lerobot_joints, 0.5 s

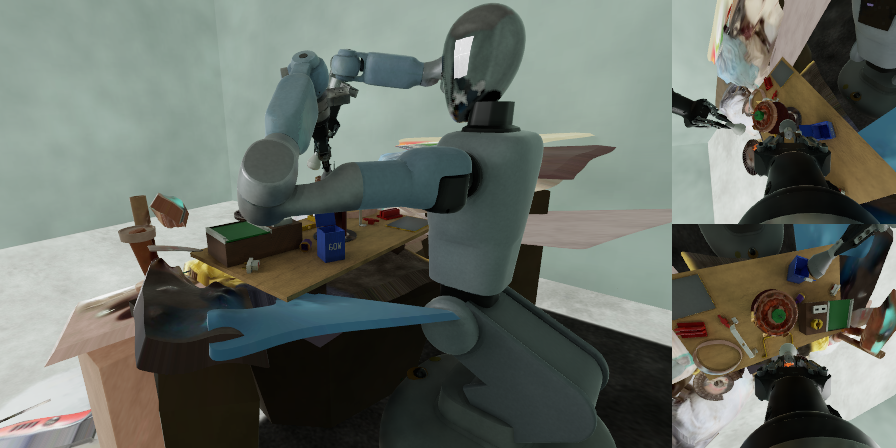R joints -103 -69 89 66 31 37 -73, 604 -67 916, 28 19 -94, 24 93 26, 22. L joints -35 -30 23 -114 -20 20 86, 410 102 895, 32 -53 -79, -66 47 -58, 22. Camera -327 901 1052, 63 -72 -29, -75 -66 -1
{"right_j1.pos": -102.9, "right_j2.pos": -68.5, "right_j3.pos": 89.1, "right_j4.pos": 66.2, "right_j5.pos": 31.2, "right_j6.pos": 36.8, "right_j7.pos": -72.6, "right_grip.pos": 21, "left_j1.pos": -35.4, "left_j2.pos": -29.6, "left_j3.pos": 22.5, "left_j4.pos": -114.1, "left_j5.pos": -20.4, "left_j6.pos": 20.2, "left_j7.pos": 85.6, "left_grip.pos": 21}

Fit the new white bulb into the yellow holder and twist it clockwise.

{"right_j1.pos": -102.9, "right_j2.pos": -68.5, "right_j3.pos": 89.2, "right_j4.pos": 66.2, "right_j5.pos": 31.2, "right_j6.pos": 36.8, "right_j7.pos": -72.5, "right_grip.pos": 0, "left_j1.pos": -65.3, "left_j2.pos": -36.8, "left_j3.pos": 59.3, "left_j4.pos": -109.4, "left_j5.pos": -30.1, "left_j6.pos": 8.0, "left_j7.pos": 87.5, "left_grip.pos": 0}
